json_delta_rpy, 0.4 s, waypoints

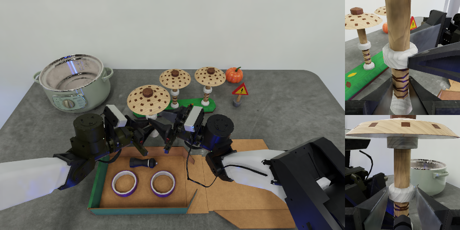R 429 16 182, 42 90 10, 91 -42 -1, 33. L 430 29 142, 62 -74 -25, -77 -64 1, 18. Camera 73 -34 605, 65 0 -76, 0 -100 0

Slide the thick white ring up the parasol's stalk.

{"right": {"position": {"x": -1.6, "y": -0.5, "z": 50.9}, "rotation": {"roll": 1.4, "pitch": -0.1, "yaw": -0.1}, "grip": 0.25}, "left": {"position": {"x": -0.8, "y": 1.0, "z": -5.1}, "rotation": {"roll": 0.8, "pitch": 0.4, "yaw": 0.3}, "grip": 0.00}}
